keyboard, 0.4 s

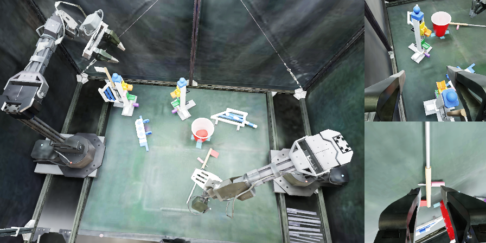R 106 919 170, -13 91 40, -86 -30 41, 27. L -232 644 576, 82 53 -23, -28 0 -96, 60. Camera 984, 1 91 42, 100 -1 0

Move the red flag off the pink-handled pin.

R> a2 f11 w5
